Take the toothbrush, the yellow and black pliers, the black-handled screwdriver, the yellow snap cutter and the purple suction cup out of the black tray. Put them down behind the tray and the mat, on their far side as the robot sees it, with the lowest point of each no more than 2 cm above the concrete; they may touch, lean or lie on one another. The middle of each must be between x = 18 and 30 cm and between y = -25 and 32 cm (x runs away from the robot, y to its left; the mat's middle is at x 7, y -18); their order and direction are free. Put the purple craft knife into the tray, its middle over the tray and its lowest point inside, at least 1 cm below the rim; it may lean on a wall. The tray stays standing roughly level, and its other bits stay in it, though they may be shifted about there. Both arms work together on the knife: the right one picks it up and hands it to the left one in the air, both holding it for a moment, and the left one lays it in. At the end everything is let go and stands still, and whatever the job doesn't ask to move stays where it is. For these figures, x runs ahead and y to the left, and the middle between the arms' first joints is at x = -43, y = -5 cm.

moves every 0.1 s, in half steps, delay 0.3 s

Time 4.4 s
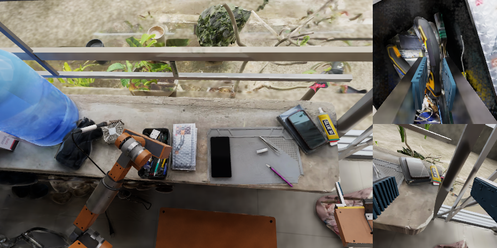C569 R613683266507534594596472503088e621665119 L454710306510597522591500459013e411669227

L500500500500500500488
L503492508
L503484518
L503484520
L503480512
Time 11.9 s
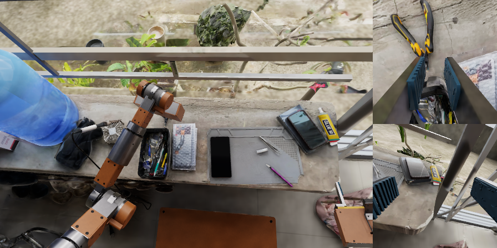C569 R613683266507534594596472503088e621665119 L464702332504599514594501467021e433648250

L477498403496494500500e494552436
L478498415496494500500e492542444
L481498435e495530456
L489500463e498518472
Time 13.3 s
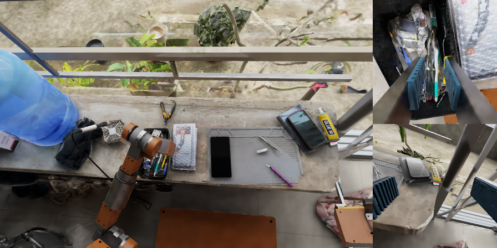C569 R613683266507534594596472503088e621665119 L456702300502599510596500473021e430666228

L500518498
L502524500
L502522498
L500520498
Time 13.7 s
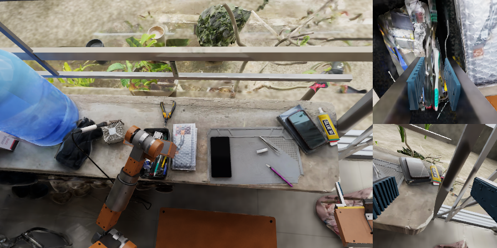C569 R613683266507534594596472503088e621665119 L457707300502599510596500473021e430668226

L500524500
L500516500500500500478
L500506498498500500478
L500502498498500500488
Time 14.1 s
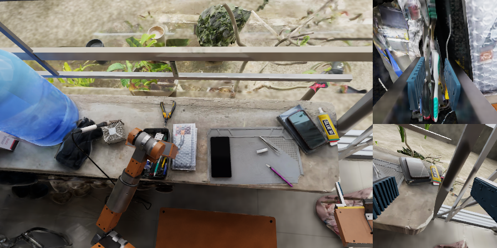C569 R613683266507534594596472503088e621665119 L457711300502599511596501473021e429668225

L500500500500500500491
L500500500500500500491
L502502498500500500491
L502490500
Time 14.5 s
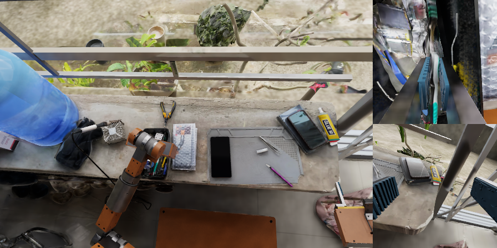C569 R613683266507534594596472503088e621665119 L456712301502599511596501474010e429669225

L500478504
L502472506
L503470508
L502470506
L500482504
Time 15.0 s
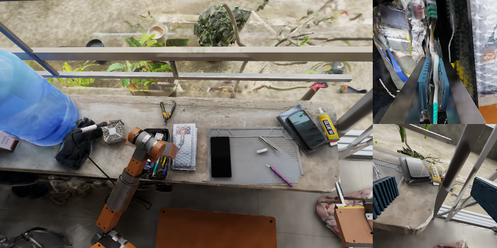C569 R613683266507534594596472503088e621665119 L456710300502600510596501473010e429668226

L500482504
L500474502
L500470502
L500470502
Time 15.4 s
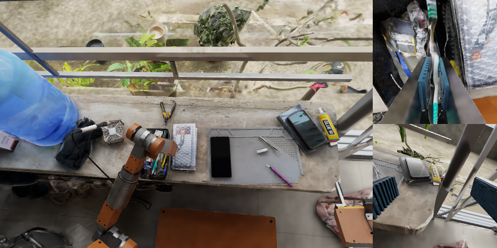C569 R613683266507534594596472503088e621665119 L457705301502600510596501473010e430666228

L500470502
L500474502
L500488502
hold
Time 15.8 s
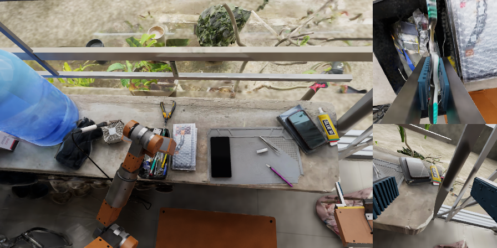C569 R613683266507534594596472503088e621665119 L457700301502600510596501473010e431665230

hold
hold
L495500512e498496506
L479504544502502500491e496486522
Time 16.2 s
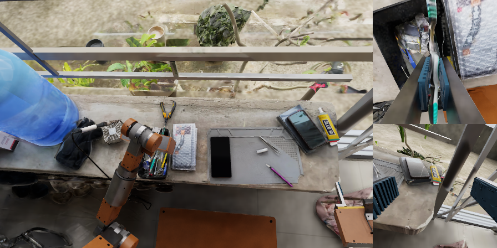C569 R613683266507534594596472503088e621665119 L457697301502599510596501473010e432664232

L457506579502504502491e491472541
L439506605502504504491e488458557
L428504617504504502491e487448565
L426504615504506500491e485442565
L429500605504506498491e486438563
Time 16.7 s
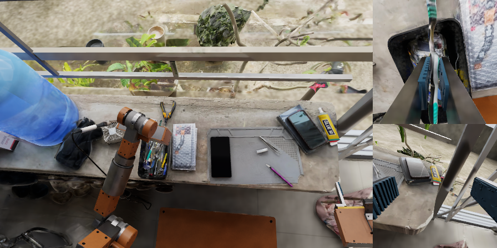C569 R613683266507534594596472503088e621665119 L451699313502599511596502471009e431660237

L440498586504506496491e488442555
L456498563502506496491e491452541
L474498536e494470525
L491496515e497488510
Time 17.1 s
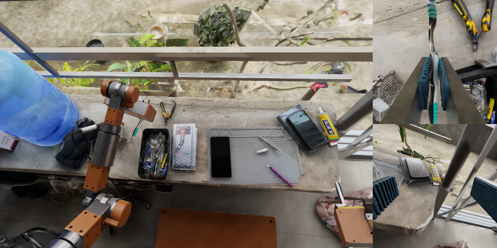C569 R613683266507534594596472503088e621665119 L437700335503599514594502466009e428649250

L498498504
hold
hold
hold
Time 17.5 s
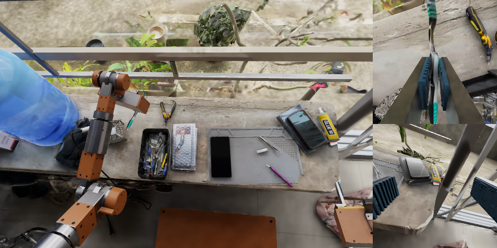C569 R613683266507534594596472503088e621665119 L432700342505599514593501464009e427643255

L500512500
L500524500
L500528498
L500528498
L500522500
L500522500
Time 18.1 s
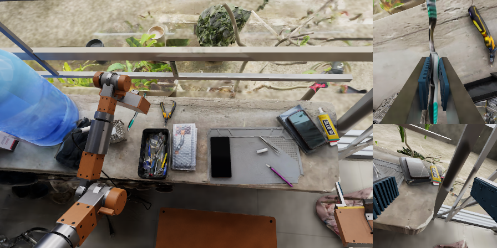C569 R613683266507534594596472503088e621665119 L432703342505599514593501464009e426643255

L500526500
L500528498
L498528498
L498522498
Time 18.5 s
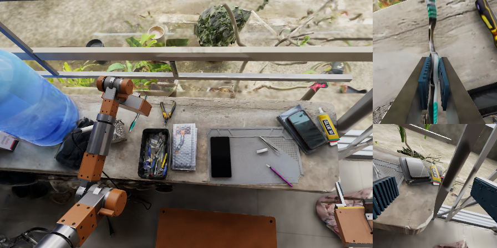C569 R613683266507534594596472503088e621665119 L432708343505599514593501464009e426644254

L500516500
L500514500
L500508498500500498514
L500502500502500498511
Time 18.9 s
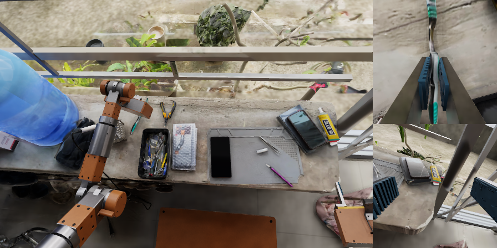C569 R613683266507534594596472503088e621665119 L432713342505599514593501464009e426645253

L500500500502500500506
hold
hold
hold
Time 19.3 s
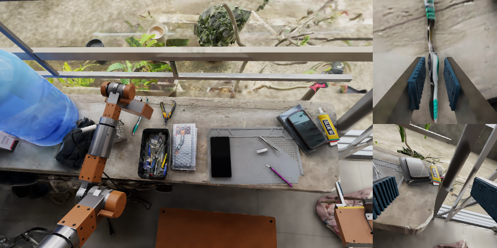C569 R613683266507534594596472503088e621665119 L432714342505599515593500464020e426646253

L500488500
L500476500
L500472502
L500470502
L500470500500496500500
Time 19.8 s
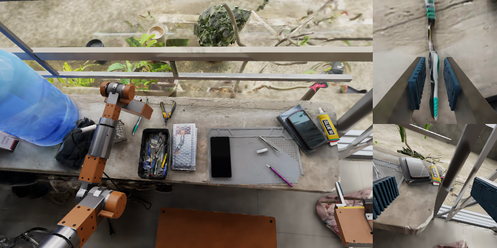C569 R613683266507534594596472503088e621665119 L432712342505599514593500464020e426646253

L500472500500490500500
L500472502500488500500
L502472502500488500500
L502480502500492500500
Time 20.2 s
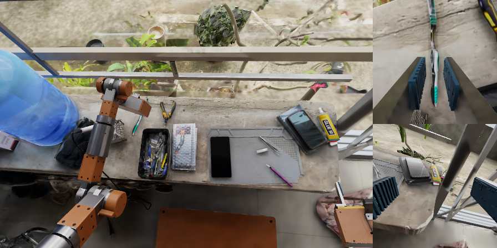C569 R613683266507534594596472503088e621665119 L432707342505599514594500466020e426645253

L502492500
hold
hold
hold
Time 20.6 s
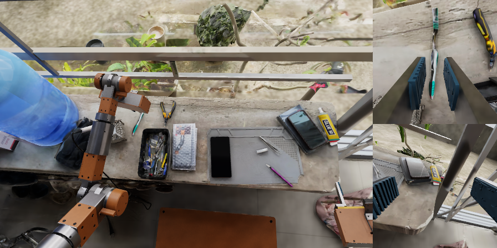C569 R613683266507534594596472503088e621665119 L432702342504599515596500473020e427644254

hold
L502500496e500506496
L509500481500498502500e503518484
L517502461500498504500e506536468
L530506440500500504500e507550453
L541506421500500504500e508560441
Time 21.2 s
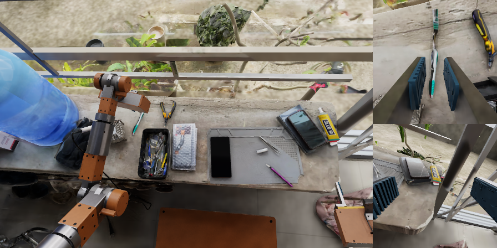C569 R613683266507534594596472503088e621665119 L432702341503599515596501474020e428645253

L550504406e509562431
L555500394e511562425
L554498388e511558423
L552496390500502496500e509550425
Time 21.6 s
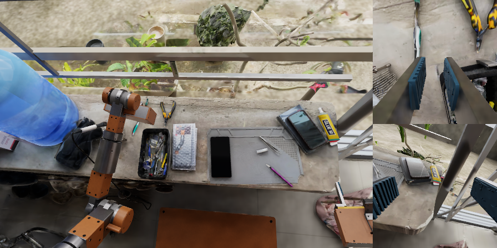C569 R613683266507534594596472503088e621665119 L439702328501599515597503475020e429655243

L545496401500502494500e507540433
L533496422e506530447
L519498453500502498500e504516468
L507500481e501506488
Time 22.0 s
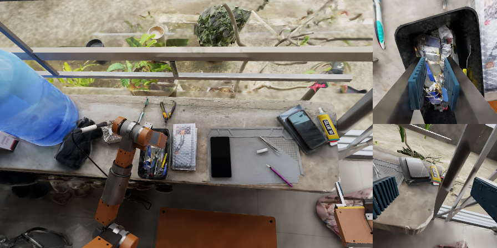C569 R613683266507534594596472503088e621665119 L450700306502599515597502474020e431666229

L502500496
hold
hold
hold
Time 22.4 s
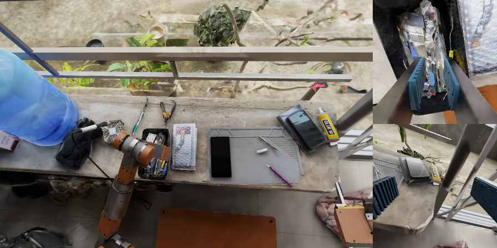C569 R613683266507534594596472503088e621665119 L453700297503599515596501474020e432669222

L496512496
L494524494
L493528492
L493526492
L496516494
L498518496
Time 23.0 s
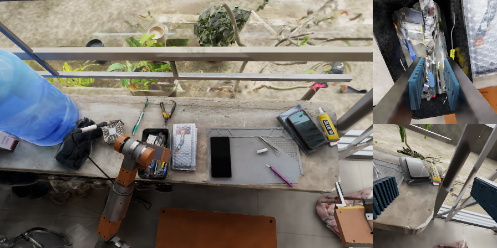C569 R613683266507534594596472503088e621665119 L453703296504599515596500474020e431670221

L500526500
L500530498
L500528498
L500526498
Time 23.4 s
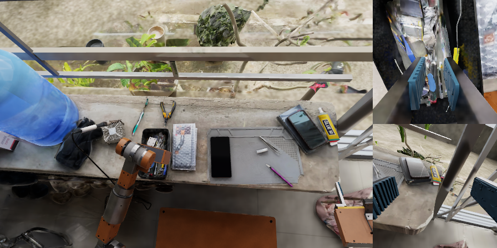C569 R613683266507534594596472503088e621665119 L452707296504599515596500474020e430672218

L498522500
L500518500
L500510498500502500480
L500504498500502500480
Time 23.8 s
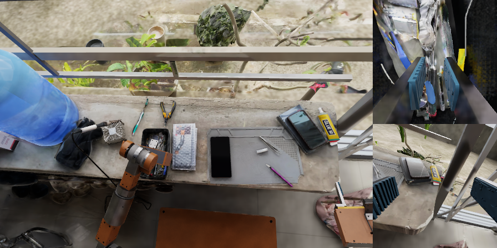C569 R613683266507534594596472503088e621665119 L452713296504599515596501473020e429673216

L498500500500500500489
L500500500500500500493
L500500500500500500493
L500500500500500500493
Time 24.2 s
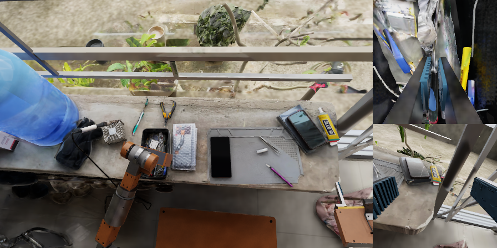C569 R613683266507534594596472503088e621665119 L452715295504599515596501473007e428673215

L500488502
L500476502
L500472504
L500472504
L500470504
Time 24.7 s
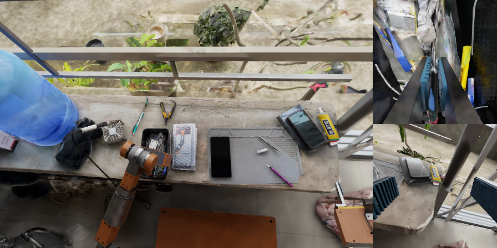C569 R613683266507534594596472503088e621665119 L452713295503599515596501473007e428673216

L502482502
L502482502
L500476500
L500470502
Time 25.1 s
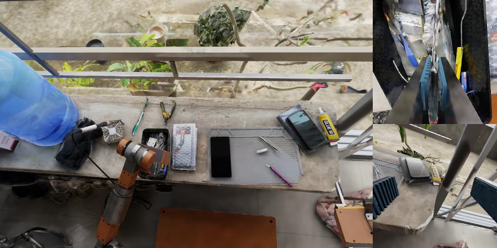C569 R613683266507534594596472503088e621665119 L452708296503599515596501473007e429672218

L500470502
L502478502
L502490500
hold
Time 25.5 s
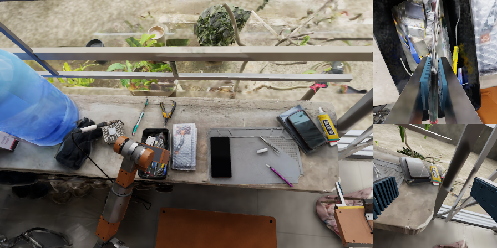C569 R613683266507534594596472503088e621665119 L452702296503599515596501473007e430671220

hold
hold
L499500510e501496508
L492502533e500488522
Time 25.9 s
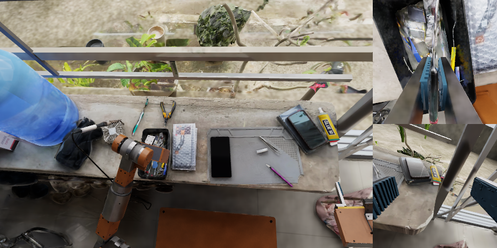C569 R613683266507534594596472503088e621665119 L452701296504599515596501473007e431669222

L486504563500504502493e499478542
L480502588502506504493e498466558
L473498602502504504493e497456568
L470496608502504502493e497448572
L470494610502506500493e495442573
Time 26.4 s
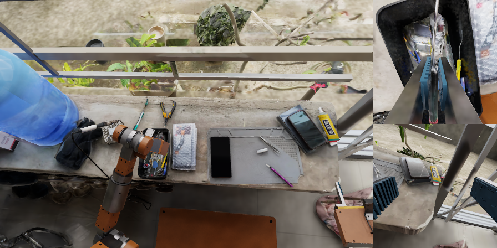C569 R613683266507534594596472503088e621665119 L450702305503599515596502471007e431666228

L471490602502504498493e495440571
L474488588502504496493e496442560
L481488572502504496493e498448550
L488490553e499460536
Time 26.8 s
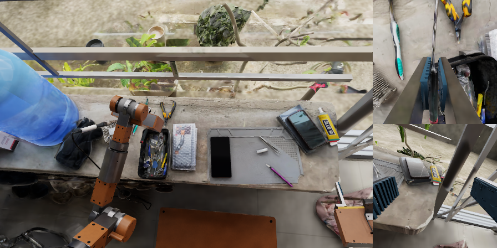C569 R613683266507534594596472503088e621665119 L444702330503599517594502467007e430655243

L492492531502502498493e500474522
L497496512e499492508
hold
hold
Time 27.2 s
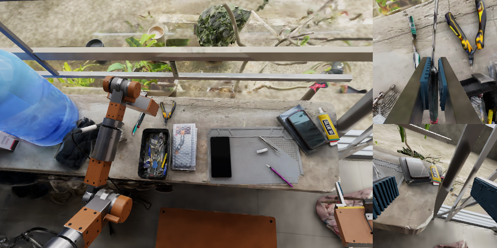C569 R613683266507534594596472503088e621665119 L441700341506598518593501464007e430646252

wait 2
L500512500
L500524500
L500528498
L498528498
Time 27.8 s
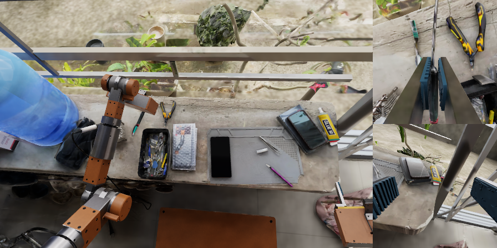C569 R613683266507534594596472503088e621665119 L441700342507598518593500464007e429646252

L498528498
L500518500
L500518500
L500524500
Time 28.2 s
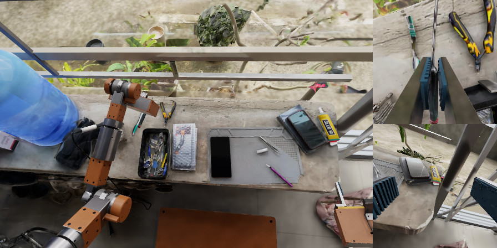C569 R613683266507534594596472503088e621665119 L440706342507598518593500464007e429647251

L500528498
L500528498
L500528498
L500518500
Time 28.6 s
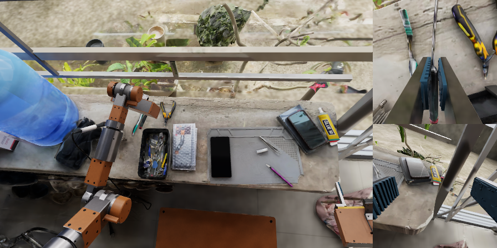C569 R613683266507534594596472503088e621665119 L441711342507598518593500464007e429648251

L500512500
L500512500
L500508498500500500514
L498502500500500500511
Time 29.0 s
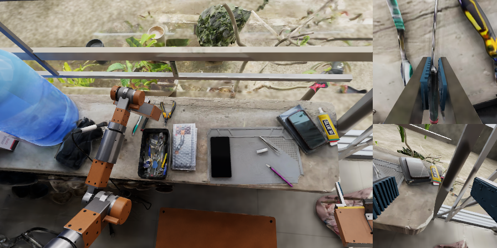C569 R613683266507534594596472503088e621665119 L441715342507598518593500464007e428648250

L500500500500500500506
hold
hold
hold
